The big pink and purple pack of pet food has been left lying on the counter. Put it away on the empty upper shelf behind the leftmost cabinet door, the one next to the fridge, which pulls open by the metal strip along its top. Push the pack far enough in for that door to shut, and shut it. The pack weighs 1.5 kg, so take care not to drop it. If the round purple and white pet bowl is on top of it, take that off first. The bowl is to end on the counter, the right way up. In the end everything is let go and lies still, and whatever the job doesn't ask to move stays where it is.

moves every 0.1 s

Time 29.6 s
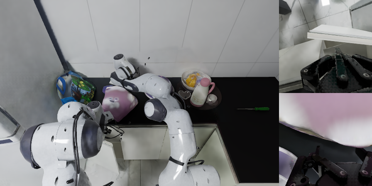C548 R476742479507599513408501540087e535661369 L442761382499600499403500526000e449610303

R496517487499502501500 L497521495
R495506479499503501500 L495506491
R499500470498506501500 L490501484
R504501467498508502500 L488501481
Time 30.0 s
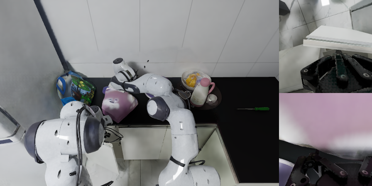C548 R476744471507599511412501547087e538655368 L439765378499600499403500526000e449611306

R506503465497509502500 L483500476
R504502466497509502500 L478498474
R501501468497508502500 L474498473
R499501471498507502500 L473499474
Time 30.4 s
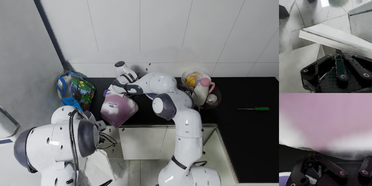C548 R478745459505600506419501558087e544644363 L430765368500600499403500525000e446609300

R500501477498505501500 L477499479
R499500479498505501500 L476499479
R497500479498506502500 L474498479
R497501476499506502500 L470498476
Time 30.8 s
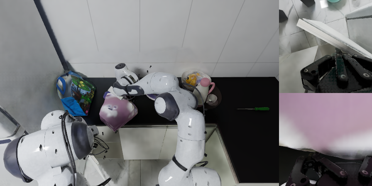C548 R479745451505600504424501565087e546639360 L420765359500600499403500525000e443608296

R497501483499503502500 L481499485
R496501484499503502500 L482499486
R496501482498505502500 L479500484
R495501476498506502500 L469499476
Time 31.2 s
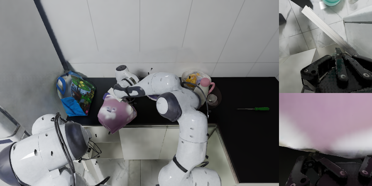C548 R479745445503600502429501570087e547635357 L411765352500600499403500525000e441608294

R494501482499503501500 L481498485
R495501484499503501500 L482498488
R495502482499505502500 L476500487
R494502477498506502500 L467500482
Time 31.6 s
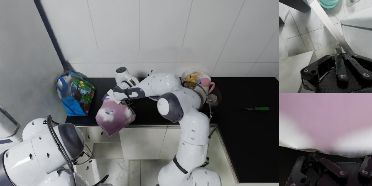C548 R478745438502600500434501575087e547632354 L401765346499600500403499525000e439607291

R494501481499504502500 L478500488
R495501492 L485500494
R497500498 L486500496
R497500499 L483500494
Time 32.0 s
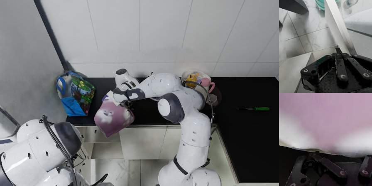C548 R478745435501600500436501577087e548630352 L394765344499600500403499526000e437608292

R496500499 L487500494
R496500499 L491500497
R497500499 L491501497
R497500499 L491500497
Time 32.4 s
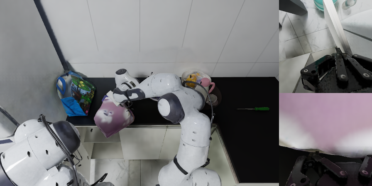C548 R477745435501600500436501577087e548630352 L390765342499600500403499526000e436608292

R497500499 L493500497
R498500500 L493500497
L493500496
L495500497
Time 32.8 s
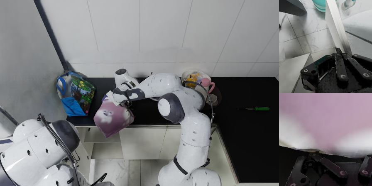C548 R477745435500600500435500576087e548630353 L387765341499600500403499526000e436608293

L498500499
hold
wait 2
R501500496500502500500 L504487500
R503500493500505500500 L507474500
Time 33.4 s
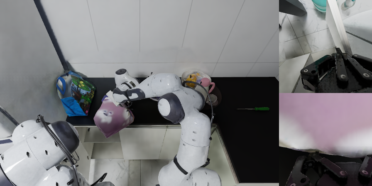C548 R477745435500600500437500578087e548629352 L387762342499600500403500526000e436608290

R504500489500507500500 L508463499500499499500
R505500486499508499500 L506465496
R504500487499506499500 L504469497499498500500
R504500490500505500500 L504469499
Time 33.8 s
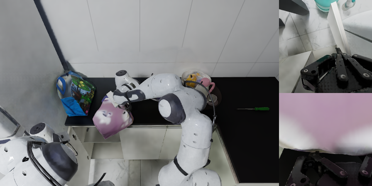C548 R478745431501600500445501584087e548627349 L390748342501600500403501524000e442606271

R508483497500501499500 L502467498499498501500
R513467502500497498500 L501466497500497500500
R511448504501491494500 L501467497
R507443501502487492500 L501468498500498500500
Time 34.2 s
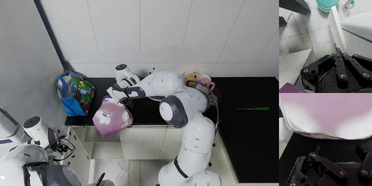C548 R481733433504600502441501581087e548622345 L390736342501600500402501521000e447607259

R502458496503485490500 L501468498499497501500
R503473496503484490500 L501468498499497501500
R503490496503483490500 L501467498499497501500
R503493496503483490500 L500467498
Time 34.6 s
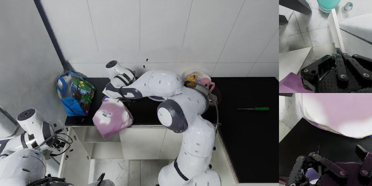C548 R480720431518598510422508562087e545619338 L390721342500600500402500518000e452609250

R503492494504484490500 L501468498500497500500
R503492494504484490500 L501468498500497500500
R504492495504484490500 L501468498499497500500
R503493495504484490500 L502467498
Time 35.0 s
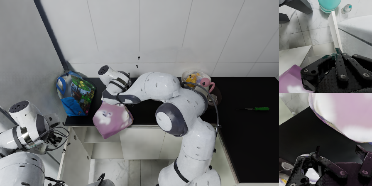C548 R480717429527594521411517541087e542617334 L391707342500600500401500514000e454611244

R503493493504483490500 L501467499500497500500
R502494492504483490500 L501468498500497500500
R502495491504484490500 L501468498500497500500
R501495491504484490500 L502468498
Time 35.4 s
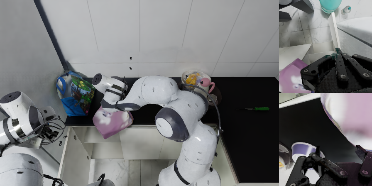C548 R479716426533588534406528519087e541614329 L391694342501600500401501511000e456612242

R501495489504484490500 L502468499499497500500
R501495489504484490500 L501468498499497500500
R501495489504484490500 L500481499
R501495490504484491500 L500495498
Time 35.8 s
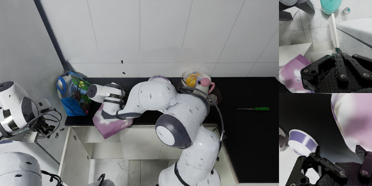C548 R478714422535582545408539500087e540612323 L392683342501600500400501509000e457613241

R501495490504483491500 L500504499
R501495489504483490500
R501495489504484490500
R501495489504484490500
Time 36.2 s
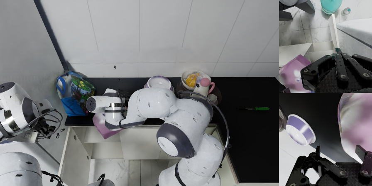C548 R476713416532574560418554478087e540609315 L392684342501600500400501508000e457613241

R502495490504484490500
R501496490504484490500
R500495488504484490500
R501495486504484491500
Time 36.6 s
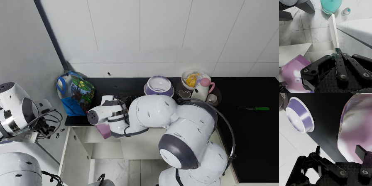C548 R474712412526566571435566462087e541607306 L392684342501600499400501508000e457613241

R502496479504484491500
R501497473504484490500
R500498469504484490500
R500498469504484490500
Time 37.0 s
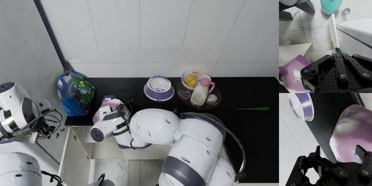C548 R472711400515559579456576452087e542606293 L392684342501600499400501508000e457613241

R502498470504484491500
R501498470505484491500
R501501472505484491500
R501504475504485491500
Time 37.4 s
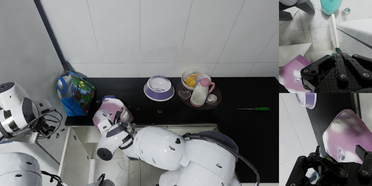C548 R471712387502553585479583448087e545607279 L392684342500600499400501508000e457613241

R502510483503486491500
R501512489503488493500
R502512493503490495500
R502506498502495497500
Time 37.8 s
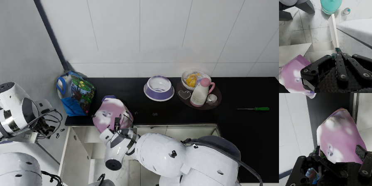C548 R470717382493551586496586449087e545608276 L392684342500600499400501508000e457613241

R502504499502497498500
R501505498502496497500
R502506497502496497500
R503505499502496497500
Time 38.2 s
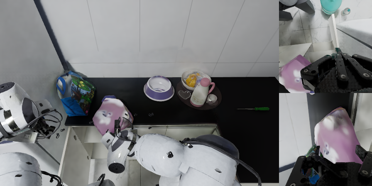C548 R470720379489550586503587450087e545608277 L392684342500600499400501508000e457613241

R501503499502496497500
R502505499502497498500
R502504499501497498500
R502502500
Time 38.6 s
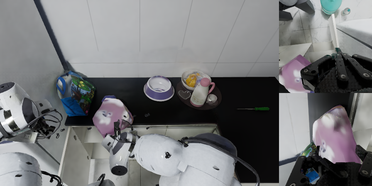C548 R470722378486549586508587452087e544608278 L392684342500600499400501508000e457613241

R503499502
R503498503
R503498503
R503498503
R502498503
R502498502
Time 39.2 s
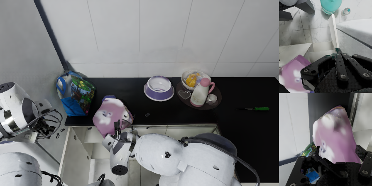C548 R470723378486549586508587452087e544608278 L392684342500600499400501508000e457613241

hold
hold
hold
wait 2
R501507498507496501500
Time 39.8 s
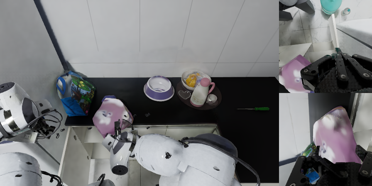C548 R471722379485547587509588453087e544608279 L392684342500600499400501508000e457613241

R503514497513492503500
R503521496515490505500
R502520498514491505500
R500519500515492505500
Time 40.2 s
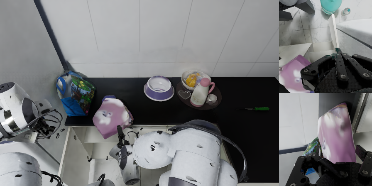C548 R472729377471527592509596474087e539608293 L392684342500600499400501508000e457613241

R500522500515492506500
R499525502515493507500
R498525506515493507500
R493521515512495505500e475550583
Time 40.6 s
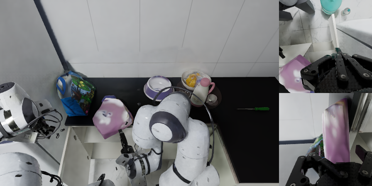C548 R472738379461505592503600495087e532618332 L392684342500600499400501508000e457613241

R488517522509496504500e477537543
R483504527504498502500
R486500522
R495501511
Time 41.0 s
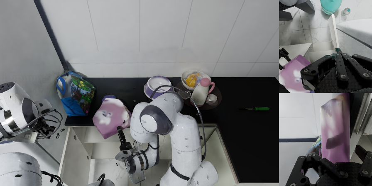C548 R468741387459499591500600501087e527627341 L392684342500600499400501508000e457613241

R495500512e494496491
R494500512e491497490
R491499514
R496500508
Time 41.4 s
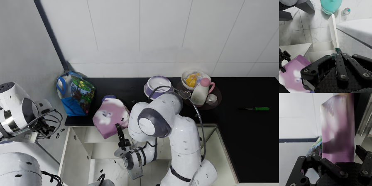C548 R465740392459499591500600501087e525625338 L392684342500600499400501508000e457613241

R499502507
R496501506e493500495
R495501508e492499493
R495500506
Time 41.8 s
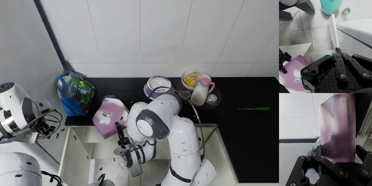C548 R464740395458499591500600501087e523625337 L392684342500600499400501508000e457613241

R497500506
R498501508
R497501506e495500496
R498502502e494500495
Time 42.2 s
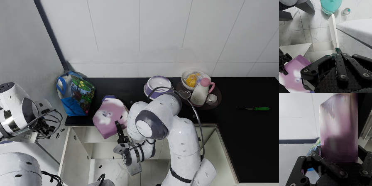C548 R463741397459499591500600501087e523625337 L392684342500600499400501508000e457613241

hold
hold
hold
hold
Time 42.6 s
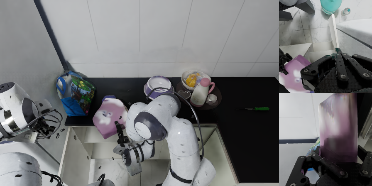C548 R463741397459499591500600501087e522625336 L392684342500600499400501508000e457613241

hold
hold
R500500500500500500460
R500500500500500500460
R500500500500500500460
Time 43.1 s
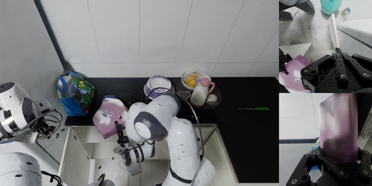C548 R463741397459499591500600501074e522625336 L392684342500600499400501508000e457613241

R500500500500500500460
R500499501500500500460
R500499501500500500460
R500499501500500500460
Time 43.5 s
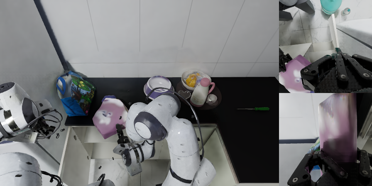C548 R463741397459500591500600500068e522625336 L392684342500600499400501508000e457613241

hold
hold
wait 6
R499490500
R499481500
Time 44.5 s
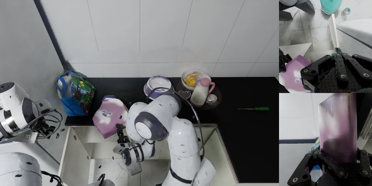C548 R463740397458501591501600499068e523623334 L392684342500600499400501508000e457613241

R499469500
R498461499
R492455491496501499490
R486452483490501496490
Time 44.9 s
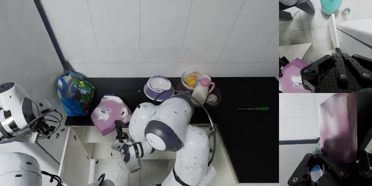C548 R462728395459508591503600492067e532613319 L392684342500600499400501508000e457613241

R484448476488500494490
R486446476490499495490
R495470490495500498490
R497489500
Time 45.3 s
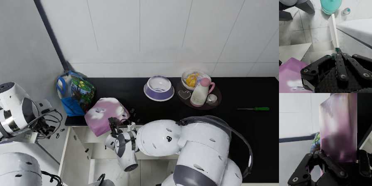C548 R458713387459524588511597479066e546606291 L392684342500600499400501508000e457613241

R498498507503501502490
R497497504
R494488502503499502490
R494487502503499502490
